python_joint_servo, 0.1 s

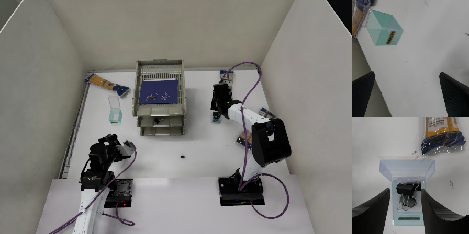R joints 16 93 56 -10 20 19, 401 -240 104, 71 -15 -69, -20 -98 1, 40. L joints -6 0 5 -32 8 62, 208 294 89, 86 -22 -46, -51 -42 -75, 85. Camera -169 -6 968, 50 0 -86, -2 -100 -1
right.servo_j([0.275, 1.627, 0.981, -0.176, 0.351, 0.328])
right.gripper.move(0.040)
left.servo_j([-0.096, 0.008, 0.093, -0.552, 0.143, 1.091])
left.gripper.move(0.085)

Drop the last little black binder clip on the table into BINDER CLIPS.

pass
